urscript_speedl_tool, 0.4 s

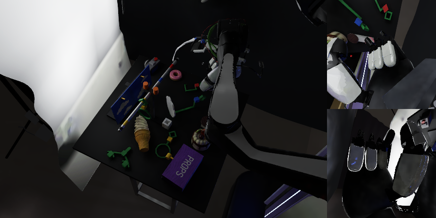R 137 599 875, -33 87 -36, 75 1 -66, 17, tips 36 92 69, 38 50 74, 22 74 7, 37 72 -7, 50 71 -23. L 154 710 542, -44 73 -52, 54 68 50, 45, tips 23 -106 80, 23 -35 81, 19 -76 9, 34 -74 0, 49 -77 -18. Camera 832, 0 84 54, 100 0 0

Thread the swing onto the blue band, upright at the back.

speedl(in_tool([0.000, 0.000, 0.000, 0.00, 0.00, 0.00]), a=5) # right
rq_move(197) # right
set_thumb([0.000, 0.000, 0.000]) # right
set_index([0.000, 0.000, 0.000]) # right
set_middle([0.000, 0.000, 0.000]) # right
set_ring([0.000, 0.000, 0.000]) # right
set_little([0.000, 0.000, 0.000]) # right
speedl(in_tool([-0.008, 0.058, 0.020, 0.10, 0.12, 0.33]), a=5) # left
rq_move(138) # left
set_thumb([0.000, 0.000, 0.000]) # left
set_index([0.000, 0.000, 0.000]) # left
set_middle([0.000, 0.000, 0.000]) # left
set_ring([0.000, 0.000, 0.000]) # left
set_little([0.000, 0.000, 0.000]) # left
